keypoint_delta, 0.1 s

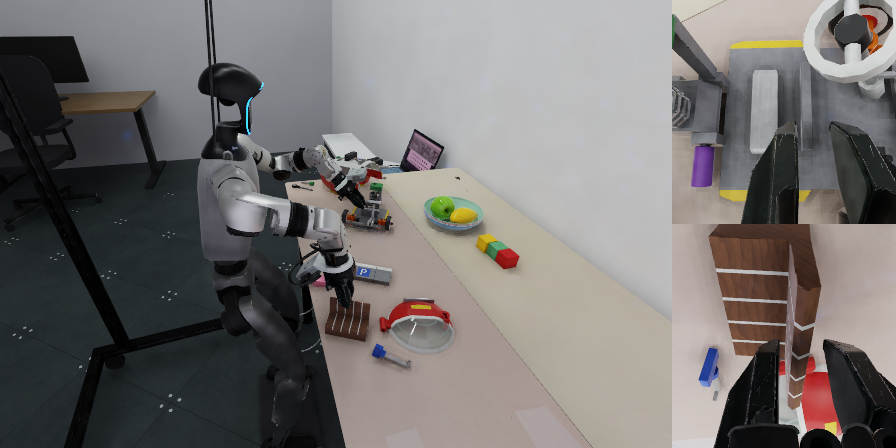R 28 526 533, 23 96 -13, 23 8 97, 22. L 89 531 978, 68 71 -17, -28 3 -96, 18. Camera 587, 0 53 85, 100 0 0

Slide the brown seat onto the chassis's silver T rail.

R502510497502499502501499493 L500500500499500496501500504
